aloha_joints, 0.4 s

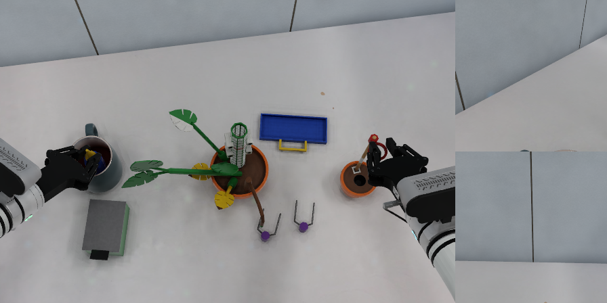R joints -13 92 -121 -126 -8 41 45, 394 -249 201, 86 10 -50, 12 -99 0, 21. L joints -17 -97 98 54 -104 -44 85, 474 221 91, 61 -55 -57, -67 -74 0, 19. Camera 102 23 1030, 35 -4 -94, -11 -99 0
[-0.291, -1.688, 1.713, 0.938, -1.818, -0.766, 1.484, 0.30, -0.235, 1.597, -2.104, -2.198, -0.138, 0.724, 0.783, 0.35]

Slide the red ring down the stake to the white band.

[-0.291, -1.688, 1.713, 0.938, -1.819, -0.766, 1.484, 0.00, -0.174, 1.585, -2.100, -2.133, -0.101, 0.692, 0.783, 0.36]
